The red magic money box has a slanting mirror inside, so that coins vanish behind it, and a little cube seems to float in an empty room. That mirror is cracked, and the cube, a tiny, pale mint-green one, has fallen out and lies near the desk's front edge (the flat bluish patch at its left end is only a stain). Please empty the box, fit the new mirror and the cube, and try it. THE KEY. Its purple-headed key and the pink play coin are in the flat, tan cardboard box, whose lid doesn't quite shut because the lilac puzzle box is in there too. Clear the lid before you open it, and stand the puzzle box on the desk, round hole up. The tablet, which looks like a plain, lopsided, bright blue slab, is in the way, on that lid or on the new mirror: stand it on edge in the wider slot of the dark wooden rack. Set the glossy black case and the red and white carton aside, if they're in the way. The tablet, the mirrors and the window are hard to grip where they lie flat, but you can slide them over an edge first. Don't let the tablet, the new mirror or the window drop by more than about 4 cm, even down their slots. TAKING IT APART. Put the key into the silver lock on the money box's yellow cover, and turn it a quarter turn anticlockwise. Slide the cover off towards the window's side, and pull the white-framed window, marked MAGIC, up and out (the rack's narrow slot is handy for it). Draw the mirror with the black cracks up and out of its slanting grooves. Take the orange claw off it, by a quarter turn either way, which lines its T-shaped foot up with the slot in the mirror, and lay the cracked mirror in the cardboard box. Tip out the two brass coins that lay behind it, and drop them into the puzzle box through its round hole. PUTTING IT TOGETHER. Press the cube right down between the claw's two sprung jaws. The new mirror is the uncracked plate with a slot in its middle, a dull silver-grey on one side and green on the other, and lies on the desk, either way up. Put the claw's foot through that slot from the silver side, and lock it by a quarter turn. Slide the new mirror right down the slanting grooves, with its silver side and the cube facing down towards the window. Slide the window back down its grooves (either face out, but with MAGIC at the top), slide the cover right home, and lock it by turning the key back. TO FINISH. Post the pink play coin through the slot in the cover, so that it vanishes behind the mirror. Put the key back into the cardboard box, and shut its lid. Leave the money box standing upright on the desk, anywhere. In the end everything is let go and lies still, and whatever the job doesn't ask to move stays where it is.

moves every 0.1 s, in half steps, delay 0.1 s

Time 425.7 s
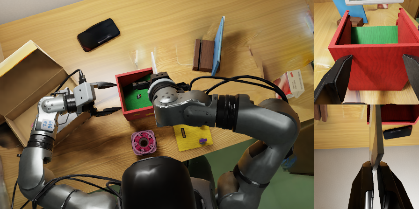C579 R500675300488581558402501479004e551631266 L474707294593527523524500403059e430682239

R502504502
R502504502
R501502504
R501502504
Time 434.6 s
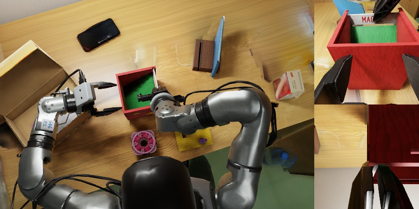C579 R500709300488581558402501478004e545647277 L474707294593527523524500403059e430682239

R498508498
R501508496
R501508496
R501508496
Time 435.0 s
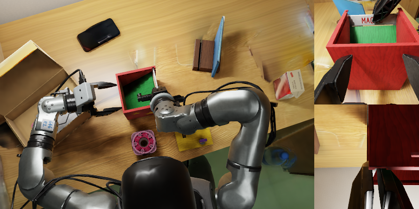C579 R500709301487580558402500478004e545647277 L474707294593527523524500403059e430682239

R501506496
R501506496
R501508496
R501508496
R501508496
R501508496
R501508496498498498523
R501508496498498498523
R501504494498498498516
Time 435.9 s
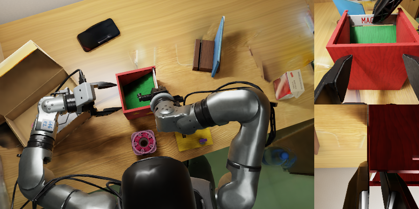C579 R500710301487580558402501478017e544647277 L474707294593527523524500403059e430682239

R499502496
R499502496
R501502496
R501502496
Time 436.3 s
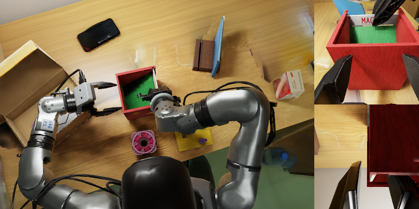C579 R500710301488580558402501478025e545647277 L474707294593527523524500403059e430682239

R502464486
R504428478
R511436473491506505500
R519472475480514509500
R524492482478518510500
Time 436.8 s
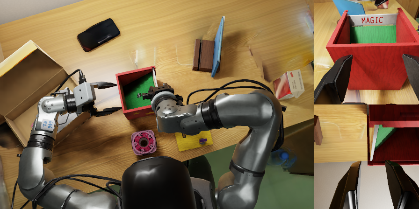C579 R502700299487581557402497482025e549642274 L474707294593527523524500403059e430682239

R521494485480516511500
R519498483480514509500
R519500485482514509500
R515500486484512507500
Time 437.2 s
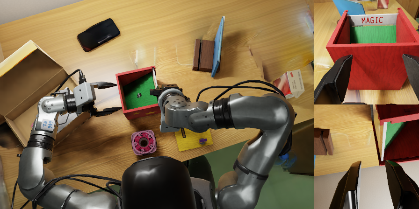C579 R506698298488586550401490493025e554641273 L474707294593527523524500403059e430682239

R513504486484512507500
R511504486486510508500
R510506488486510508500
R508504489489508506500
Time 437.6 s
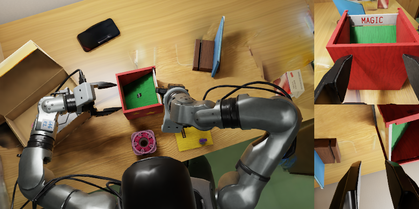C579 R509699297488589544401485504025e558642271 L474707294593527523524500403059e430682239

R508504491489508504500
R508504491491506505500
R505504493491504505500
R503504492493504505500
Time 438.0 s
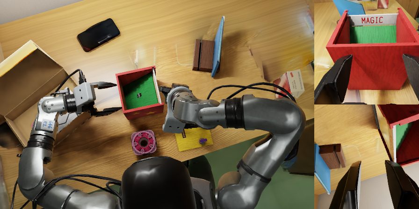C579 R510699296488590541402483509025e559642271 L474707294593527523524500403059e430682239

R502506490491504503500
R503506492491506505500
R506506491491506505500
R505504493493506505500
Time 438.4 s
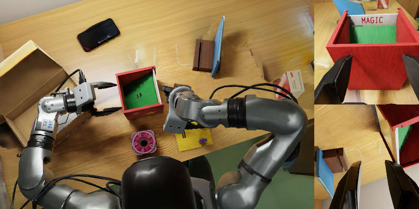C579 R512700296487592537403481514025e561643270 L474707294593527523524500403059e430682239

R503504492493504505500
R504506491491504505500
R504506491491506505500
R504506491491506505500
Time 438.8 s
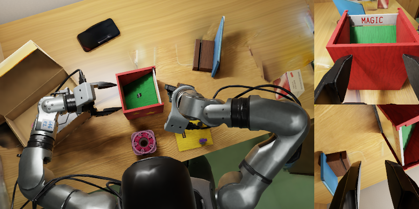C579 R513701295486593535404479518025e562643270 L474707294593527523524500403059e430682239

R503504492493504503500
R501502494
R497502495
R497502495
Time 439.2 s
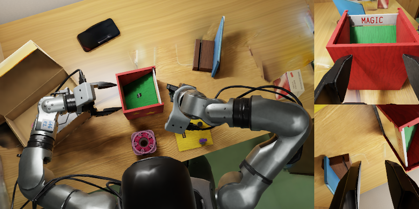C579 R513701295486593533405478521025e563643270 L474707294593527523524500403059e430682239

R497502495
R497502493
R497500493
R497500493
R497502493
R497502493
R497500495
R497502493
R497502493
R497502493
R497502493
R497502493
R497502493
R497500495
hold
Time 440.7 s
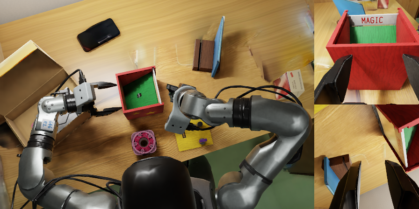C579 R513701295486593533405478521025e563643270 L474707294593527523524500403059e430682239

hold
hold
hold
R507510495493504503500e504504499
R521534485476518508500e519516497
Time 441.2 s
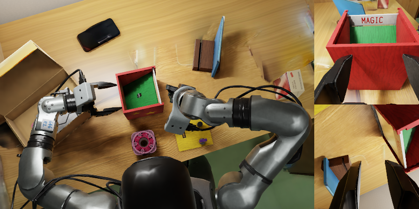C579 R513701294485594532405478521025e564645269 L474707294593527523524500403059e430682239

R542562469452538518500e534532492
R555582453432558527500e548542482
R559584441425572535500e556544471
R556578437426584538500e556540461
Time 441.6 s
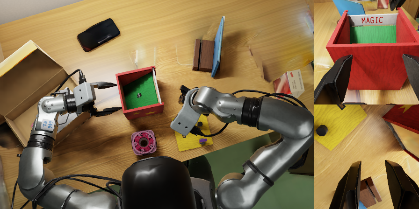C579 R522715287477597502421480558025e571650266 L474707294593527523524500403059e430682239

R555564445434590537500e551532454
R548548458446588531500e543522455
R541534473459576525500e531512461
R527520485475552516500e519506475
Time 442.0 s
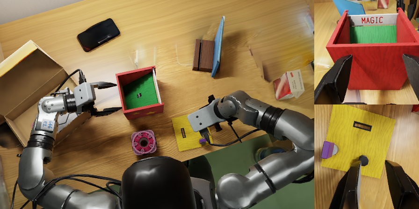C579 R531724279458590487461495592025e578655260 L474707294593527523524500403059e430682239

R512508492488526508500e508502487
R503502494495508503500
R501500494
R501500494
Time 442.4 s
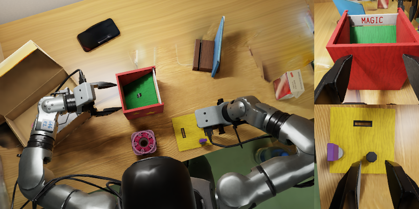C579 R534725278452587488476500597025e580656257 L474707294593527523524500403059e430682239

R501502494
R501502494
R501502494
R499500494
R501500494
R501502494
R501502496
R501500496
R499500494
R499502494
R501502494
R501500496
R501500494
R499500494
R499500494
R501502496
R501502496
R501500496
R499500494
R499500494
R499500494
R501500494
R501500496498502500512
R501500496498502500512
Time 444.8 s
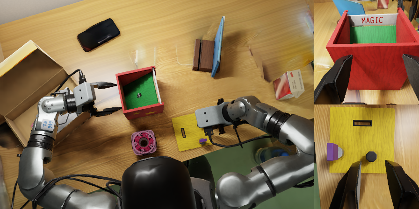C579 R534725279452587489476500597028e580656257 L474707294593527523524500403059e430682239

R501500496498502500507
R499500496
R499500496
R499500496
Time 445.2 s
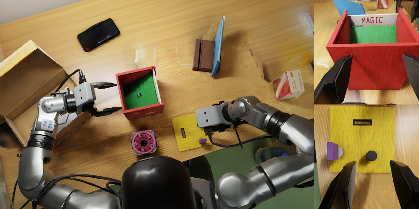C579 R534726278452587489477500597037e580656257 L474707294593527523524500403059e430682239

R499500496
R499500496
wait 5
R496512499
R492524499
